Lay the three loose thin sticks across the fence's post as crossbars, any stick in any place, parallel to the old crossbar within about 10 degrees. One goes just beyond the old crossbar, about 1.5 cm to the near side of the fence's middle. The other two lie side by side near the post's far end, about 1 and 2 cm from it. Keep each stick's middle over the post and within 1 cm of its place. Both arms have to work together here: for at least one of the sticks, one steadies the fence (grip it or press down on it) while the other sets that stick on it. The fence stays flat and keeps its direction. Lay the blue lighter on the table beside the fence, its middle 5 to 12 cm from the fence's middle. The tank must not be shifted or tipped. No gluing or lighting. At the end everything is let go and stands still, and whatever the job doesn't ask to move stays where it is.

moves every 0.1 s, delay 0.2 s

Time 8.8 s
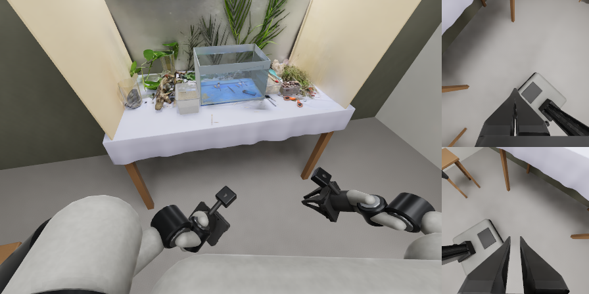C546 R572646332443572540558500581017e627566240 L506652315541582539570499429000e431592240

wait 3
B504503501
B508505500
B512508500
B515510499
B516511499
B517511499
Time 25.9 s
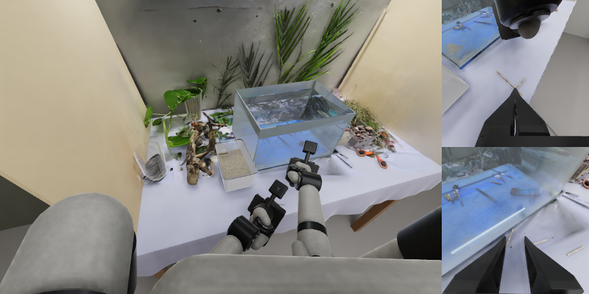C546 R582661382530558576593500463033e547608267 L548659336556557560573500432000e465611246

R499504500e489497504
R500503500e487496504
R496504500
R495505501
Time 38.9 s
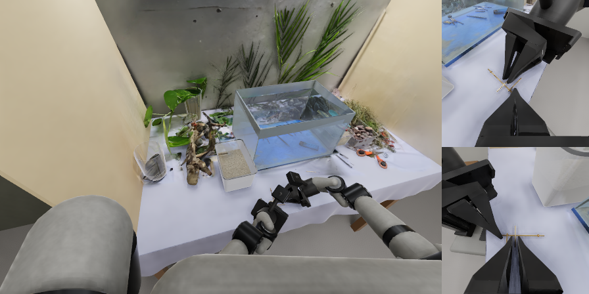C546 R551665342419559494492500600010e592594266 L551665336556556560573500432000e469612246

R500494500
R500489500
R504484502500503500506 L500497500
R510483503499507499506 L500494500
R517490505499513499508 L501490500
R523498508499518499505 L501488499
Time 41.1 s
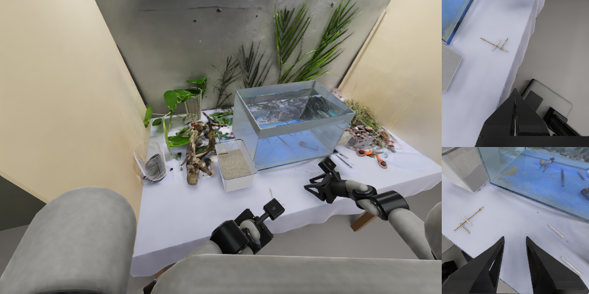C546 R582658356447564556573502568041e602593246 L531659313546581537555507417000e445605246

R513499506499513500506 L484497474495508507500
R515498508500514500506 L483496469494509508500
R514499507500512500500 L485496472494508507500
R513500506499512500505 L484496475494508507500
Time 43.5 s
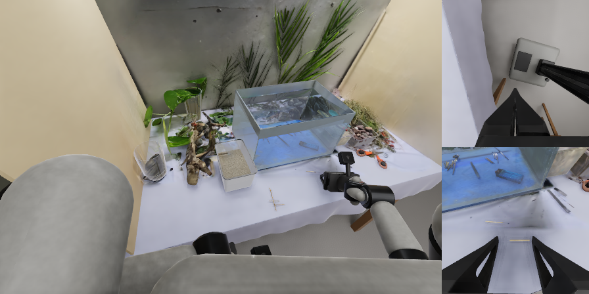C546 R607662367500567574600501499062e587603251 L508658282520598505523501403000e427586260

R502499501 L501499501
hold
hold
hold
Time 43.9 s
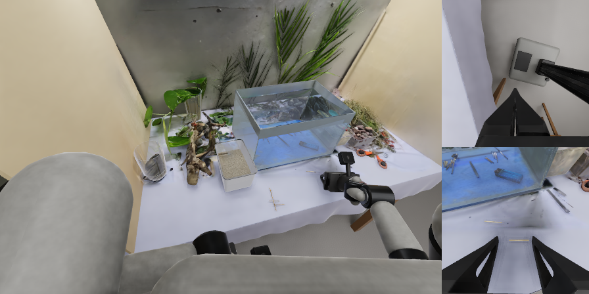C546 R607662367500567574600501499062e587603251 L508658282520598506523501403000e427586261

hold
hold
hold
R502502500
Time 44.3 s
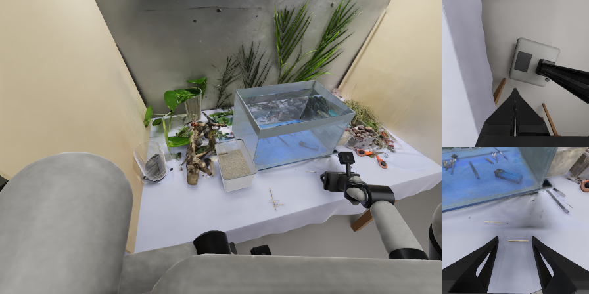C546 R607662367501567574600501499062e587603252 L508658282520598506523501403000e427586261

R503504501
R502504501
R500504501500499500495
R500505502500498501495
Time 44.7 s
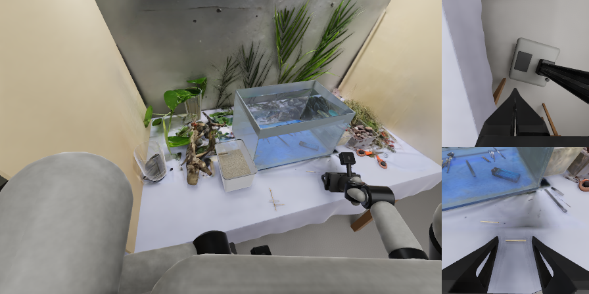C546 R609663367502567574600500498062e587603252 L508658282520598506523501403000e427586261

R499505501
R499502501
R497501501
R497503500
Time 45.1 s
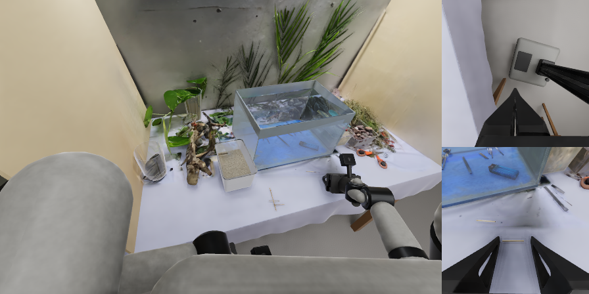C546 R610665367501567574600500498057e588602253 L508658282520598506523501403000e427586261

R497504500
R496504500
R497502501
R497503500
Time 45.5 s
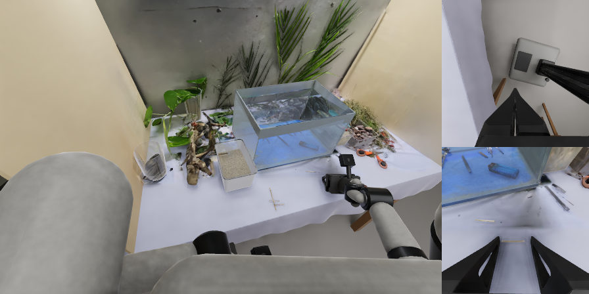C546 R610666367501567574600500498057e587602254 L508658282520598506523501403000e427586261

R497504499
R496505498
R496506498
R496507498
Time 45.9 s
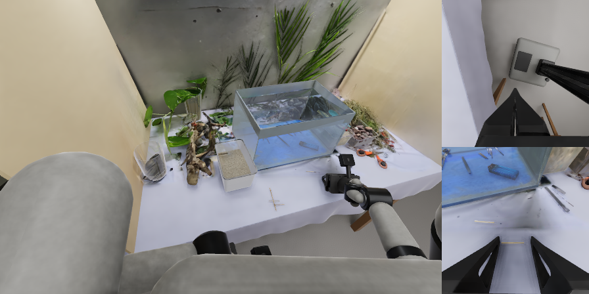C546 R610666368501566575600500499057e587602254 L508658282520598506523501403000e427586261

R500500500500500500500
R500500500
hold
hold
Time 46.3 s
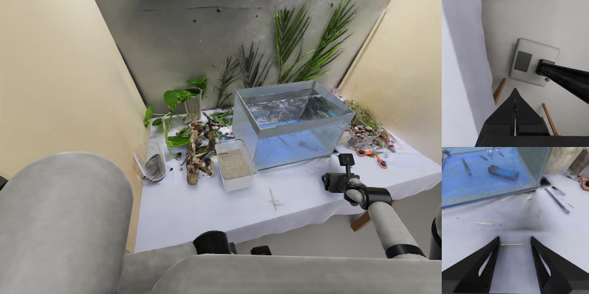C546 R610666369502566575600499499057e587602255 L508658282520598506523501403000e427586261

R499501499500500500478
R499501499499500500478
R499501499500500500490
hold
hold
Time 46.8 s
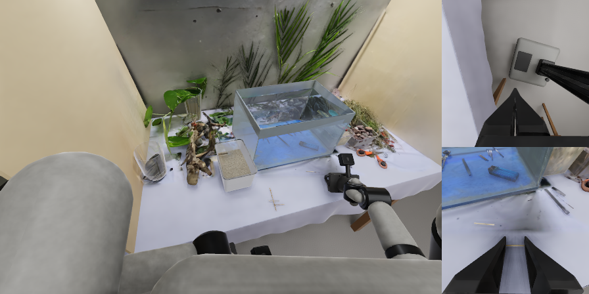C546 R610666369502566575600499499033e587602255 L508658282520598506523501403000e427586261

hold
R500496499
R500492499
R499486499
R501479501
R502483502
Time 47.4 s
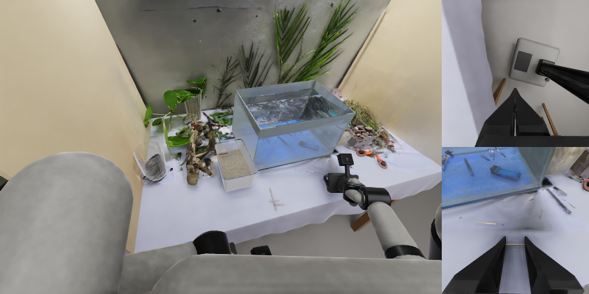C546 R609665368501566575600500499034e587603254 L508658282520598506523501403000e427586261

R502492501
hold
hold
hold
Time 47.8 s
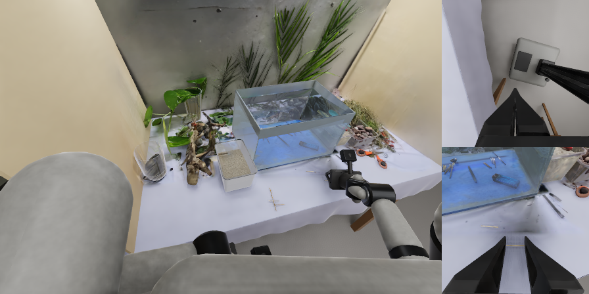C546 R609661369501566575600499499034e588602253 L508658282520598506523501403000e427586261

R500498500
R500498500
hold
hold
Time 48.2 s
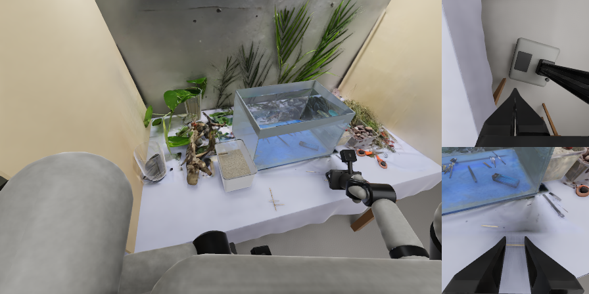C546 R609661369501566575600500499034e588602253 L508658282520598506523501403000e427586261

hold
R501501498499500501523
R502503496499500501523
R502504494499500501512
R500503495
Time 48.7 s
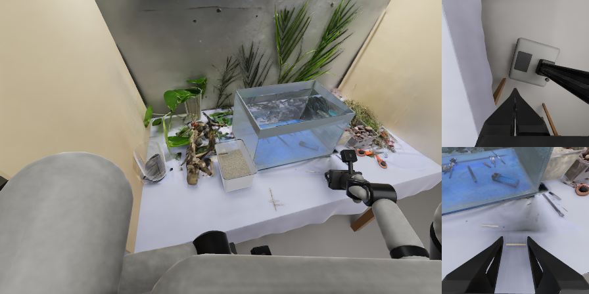C546 R610661368501566575600500498049e588602253 L508658282520598506523501403000e427586261

R499504497
R498504500
R499506501
R499507501
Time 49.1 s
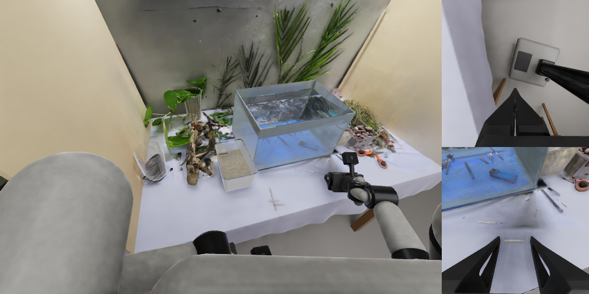C546 R611662366502567574600500498056e588603252 L508658282520598506523501403000e427586261

R498507500
R497504502
R498503502
R497502502
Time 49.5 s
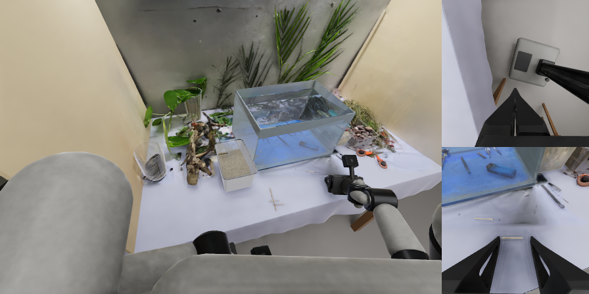C546 R611665365502567574600500497056e588603252 L508658282520598506523501403000e427586261

R497502502
R498503502
R498503502
R498503502
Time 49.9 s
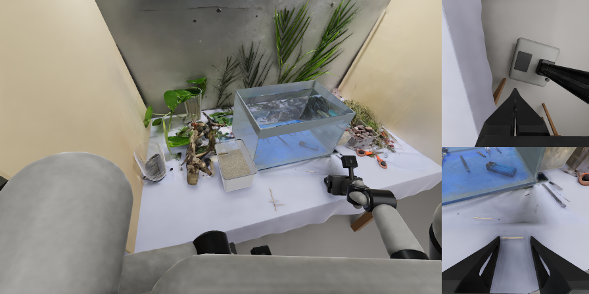C546 R611666365502567574600501497056e588603252 L508658282520598506523501403000e427586261

R497504502
R500500500500500500500
R500500500
hold
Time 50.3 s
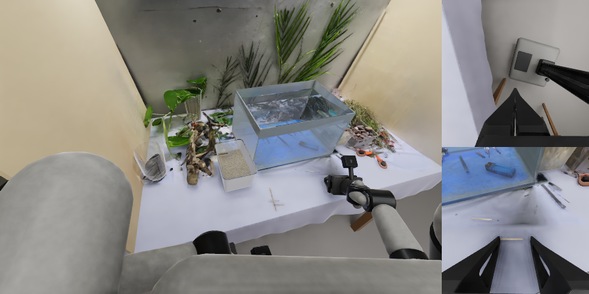C546 R612666366502567574600500497056e588603253 L508658282520598506523501403000e427586261

hold
R498499501
R497499501
R495499503
R493499506
R495501504
R497501503
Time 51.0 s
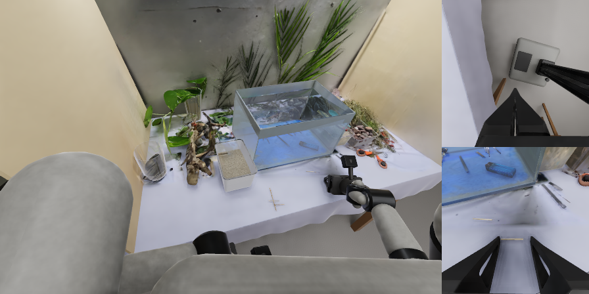C546 R611666366502567574600501497056e587603253 L508658282520598506523501403000e427586261

R501502500
hold
hold
hold
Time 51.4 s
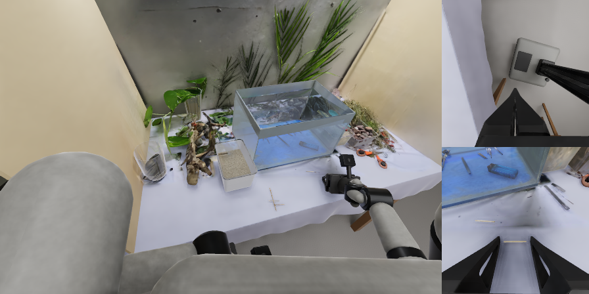C546 R610666367501567574600501497056e587603254 L508658282520598506523501403000e427586261

hold
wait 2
R499501500500500500495
R499502500500500500495
R499502500500500500481
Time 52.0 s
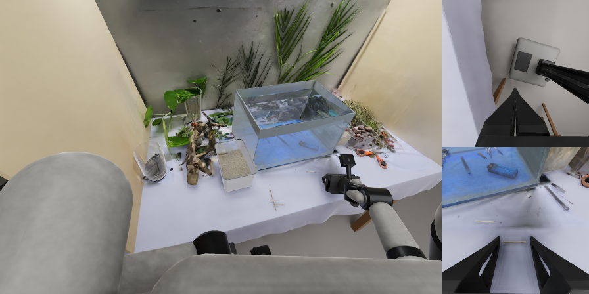C546 R610666367502567574600500497055e587603254 L508658282520598506523501403000e427586261

R498501500500500500484
R498500500500499501493
R498500500500499501495
R499499500500500500495
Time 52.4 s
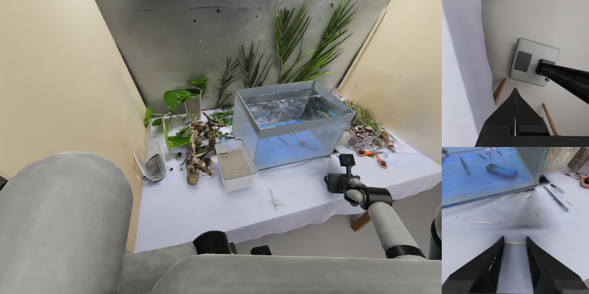C546 R611666368502567574600500497040e587603254 L508658282520598506523501403000e427586261

R499500500500500500495
R499495500500500500505
R499490500
R499483500
R501479501
R505485500
R504493499
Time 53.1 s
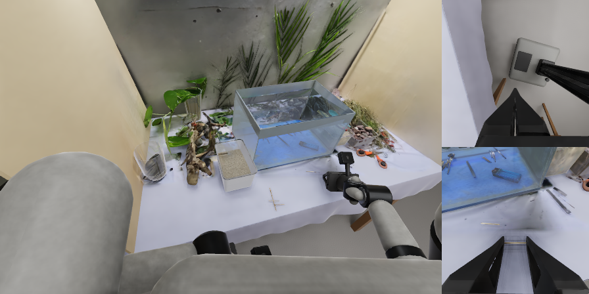C546 R608662368501567574600501498040e587603253 L508658282520598506523501403000e427586261

R502498498
R502497499
R503496500
R503496500
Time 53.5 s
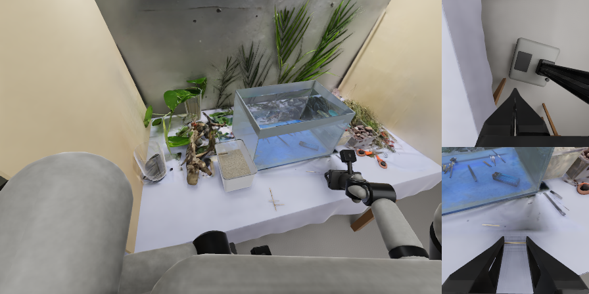C546 R609661368501567574600501498040e587603253 L508658282520598506523501403000e427586261

R503497500
hold
hold
hold
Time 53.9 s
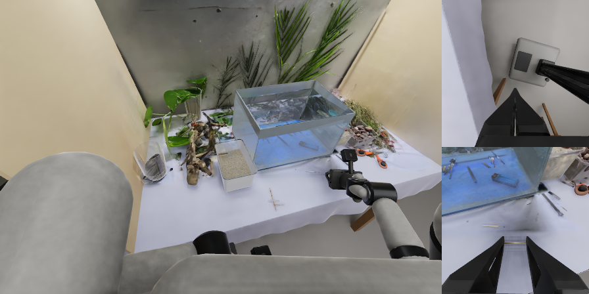C546 R609660368502567575600500497040e587603252 L508658282520598506523501403000e427586261

R486499497500499500500
R471499493
R461501491500498501500
R472504493
R474503493
R470500493500499500500
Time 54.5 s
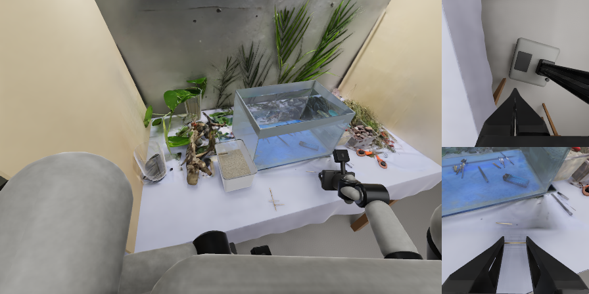C546 R600659366501567575600500499040e585605249 L508658282520598506523501403000e427586261

R459499493
R474502493
R477501494500498500500
R472499494
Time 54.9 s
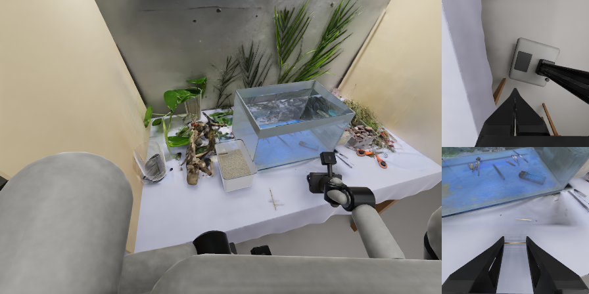C546 R588659363499567575600501500040e582607246 L508658282520598506523501403000e427586261

R461500492
R474501494
R477500494500499500500
R472499494500498499500e479507494
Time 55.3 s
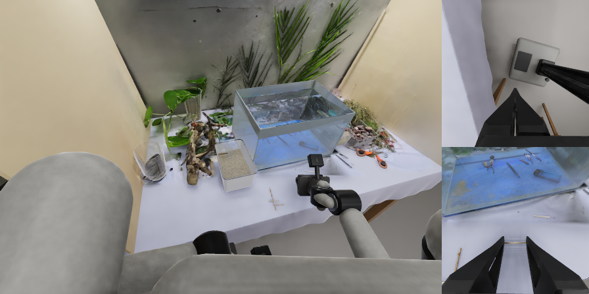C546 R576659361498567575600501502040e578609243 L508658282520598506523501403000e427586261

R461499493e473509492
R472501494
R476500495
R478498496500499499500
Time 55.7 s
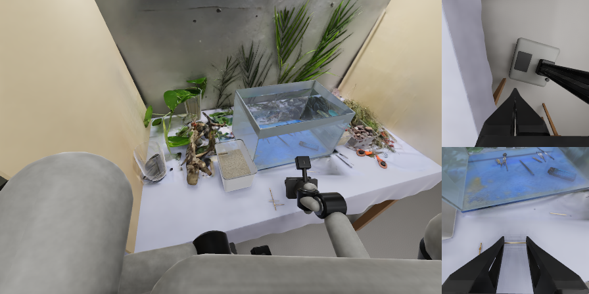C546 R565659359496567574600501504040e571611241 L508658282520598506523501403000e427586261

R472498495
R480499496e478504494
R485499497e476504494
R486499498
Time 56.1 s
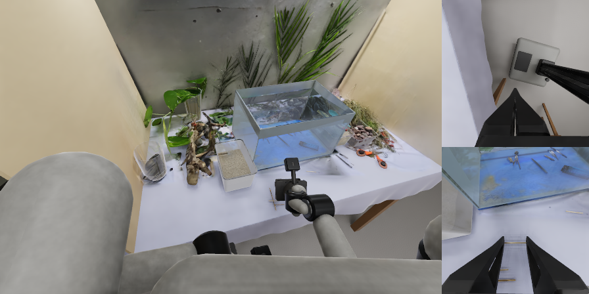C546 R556659357496567574600500505040e568612240 L508658282520598506523501403000e427586261

R488501499
R492503499501499500500
R491504499
R493506499e485501497
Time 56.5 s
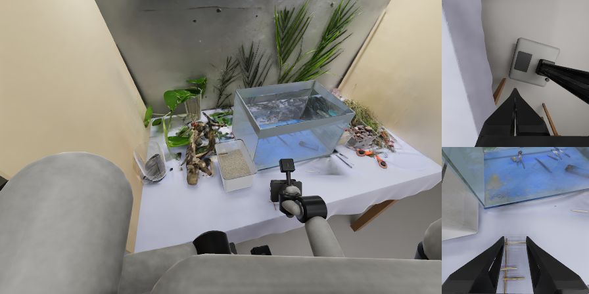C546 R552659356496567574600501505040e562613239 L508658282520598506523501403000e427586261

R493506499e483502497
R491506499
R493504500
R495502501
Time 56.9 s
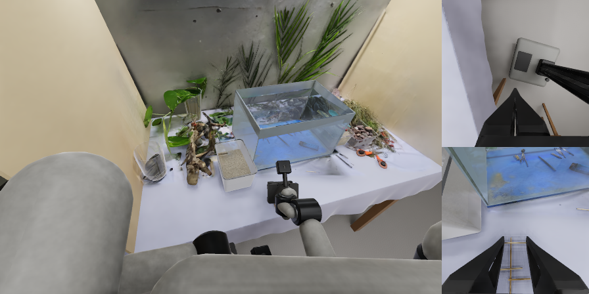C546 R550661355496567574600501505040e558614238 L508658282520598506523501403000e427586261

R497500501
R498500501
R498500501
R498500501
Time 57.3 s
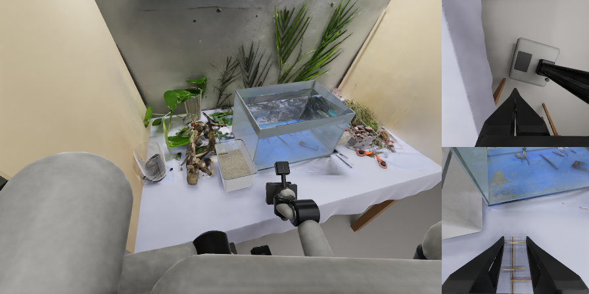C546 R549662355496567574600501505040e557614238 L508658282520598506523501403000e427586261

R498500501
hold
hold
hold
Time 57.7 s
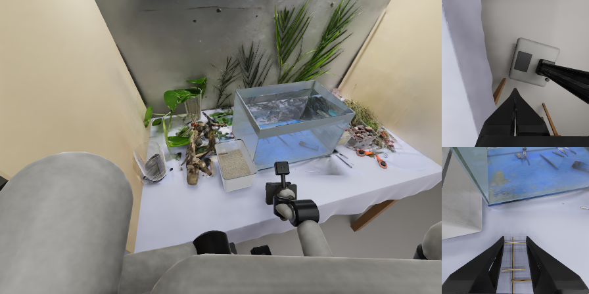C546 R549662355496567574600501505040e557614238 L508658282520598506523501403000e427586261

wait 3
R498502501
R498505502
R497506503
R498504504
R499501504
R501501502e492500501
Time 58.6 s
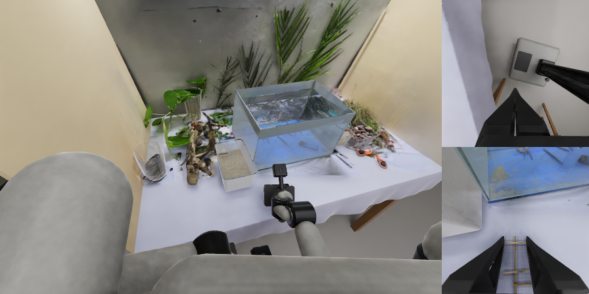C546 R548665355495567574600501506040e556614238 L508658282520598506523501403000e427586261

Re492500499
hold
R502500499
R503500500
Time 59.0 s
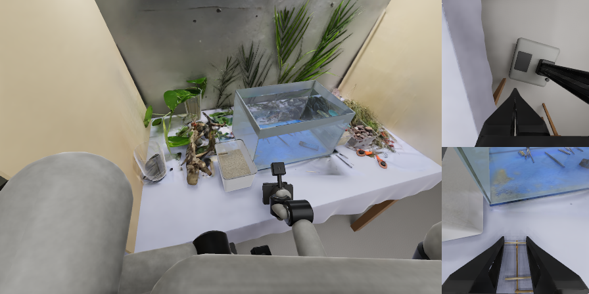C546 R547665357495566575600501506040e554614239 L508658282520598506523501403000e427586261

R503500500
hold
hold
hold
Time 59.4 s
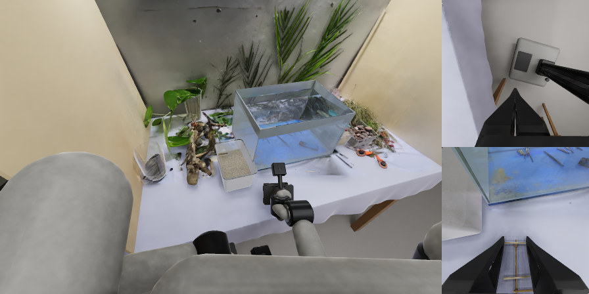C546 R547665357495567574600501506040e554614239 L508658282520598506523501403000e427586261

hold
R501499500
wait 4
R500500500500499500514
R500500500500499500511
R501499500500500500507
hold
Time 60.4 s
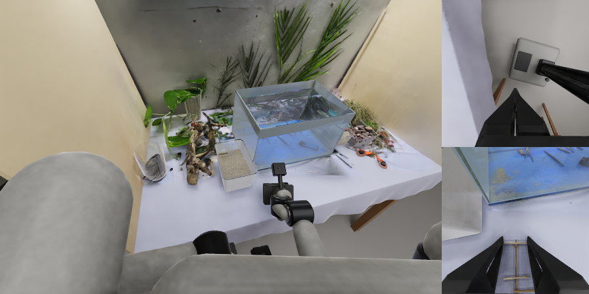C546 R547665357495567574600501506047e554614239 L508658282520598506523501403000e427586261

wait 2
R500494500
R500489500
R506482504500500500505
R512481505500501500505
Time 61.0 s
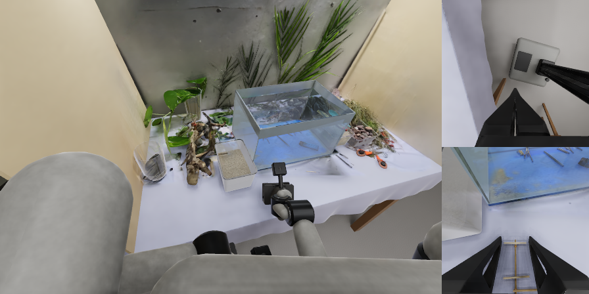C546 R548664357495566575600501506050e554614239 L508658282520598506523501403000e427586261

R522488510500502500506
R529493516500503500500
R531498517500503500500
R528501516499502501500
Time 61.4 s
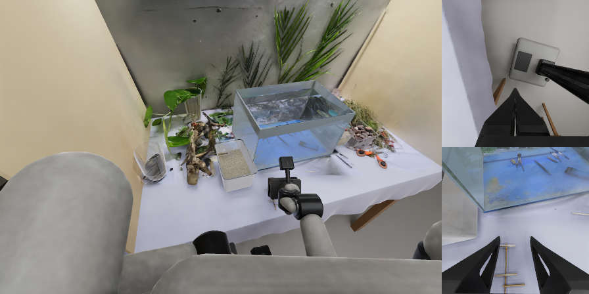C546 R555659359497566575600501503056e556614241 L508658282520598506523501403000e427586261

R529501516500503501500
R530498518501503500500
R528498517500502501505
R528497518500502501505
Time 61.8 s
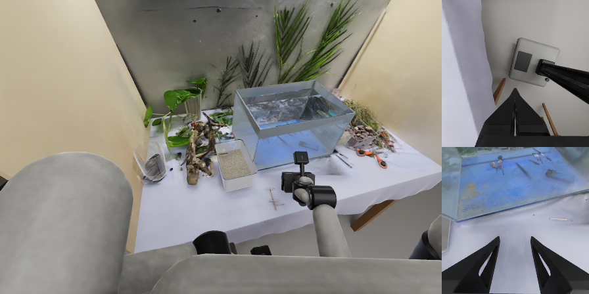C546 R569659365501567574600500498057e559613247 L508658282520598506523501403000e427586261

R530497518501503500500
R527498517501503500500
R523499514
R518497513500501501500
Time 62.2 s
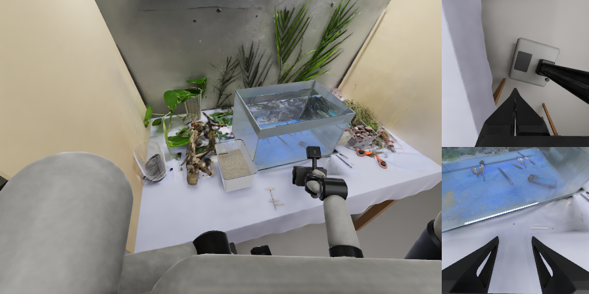C546 R581660371505567574600500494061e562612254 L508658282520598506523501403000e427586261

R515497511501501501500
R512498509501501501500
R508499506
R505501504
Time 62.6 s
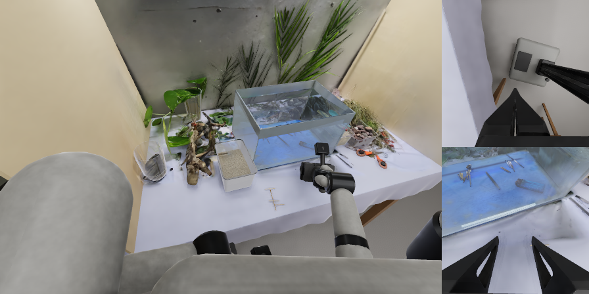C546 R589659375506567574600501491061e565610259 L508658282520598506523501403000e427586261

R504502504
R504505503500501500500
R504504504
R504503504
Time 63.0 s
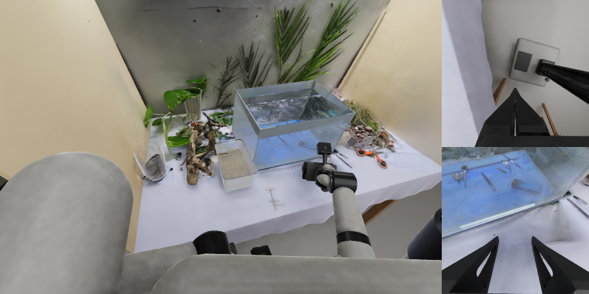C546 R592661376506567574600501491061e566609261 L508658282520598506523501403000e427586261

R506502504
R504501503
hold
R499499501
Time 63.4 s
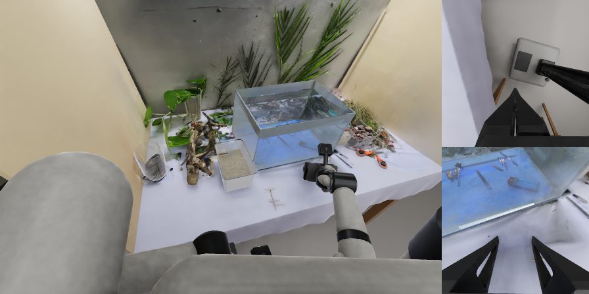C546 R594662377507567574599501490061e566608262 L508658282520598506523501403000e427586261

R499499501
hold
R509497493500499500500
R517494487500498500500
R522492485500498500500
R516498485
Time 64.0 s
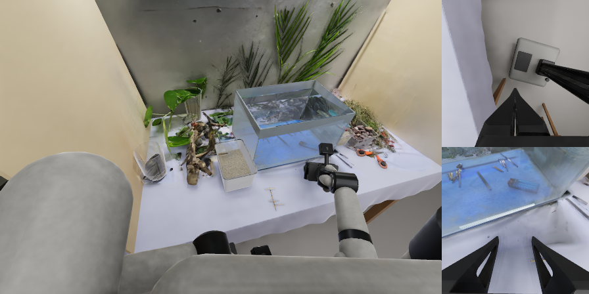C546 R595661377506566575600501491061e567608262 L508658282520598506523501403000e427586261

R510499488499498501500
R506498492
R506500493
R504503494499499500500
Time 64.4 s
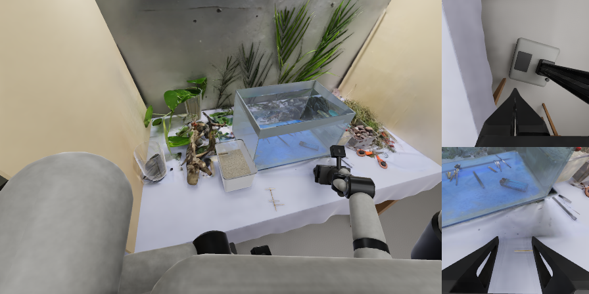C546 R602659372504566575600501493061e571609257 L508658282520598506523501403000e427586261

R504503494
R505503494
R505503494500499500500
R505503495
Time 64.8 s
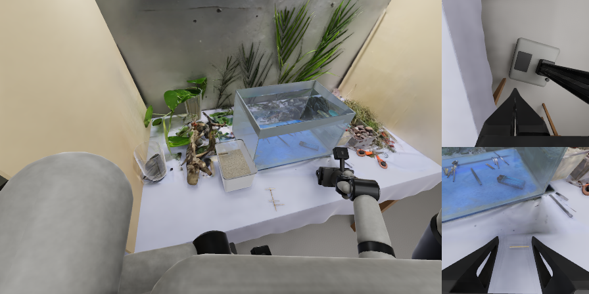C546 R604660370504567574600500494061e572609256 L508658282520598506523501403000e427586261

R503502496
R501501498
R499502498
R499501498
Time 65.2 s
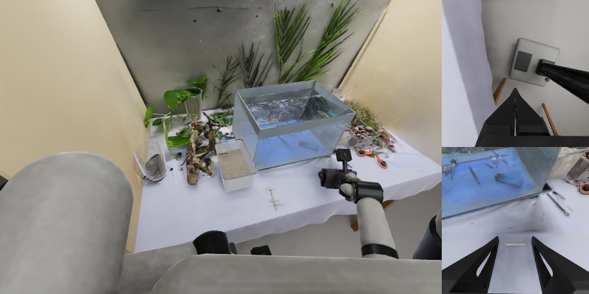C546 R606660369504567574600500495061e573609255 L508658282520598506523501403000e427586261

hold
hold
hold
hold
hold
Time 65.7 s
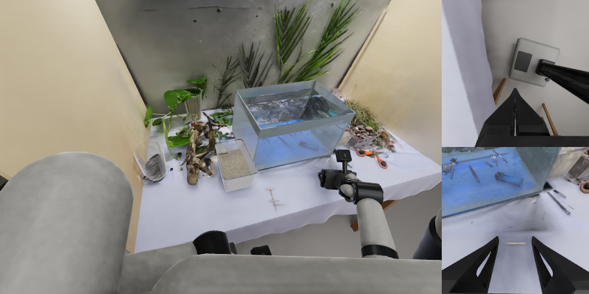C546 R605661368504567574600500495061e573609254 L508658282520598506523501403000e427586261

R501504499500499501496
R501507499
R503508498
R501503500
R501503501
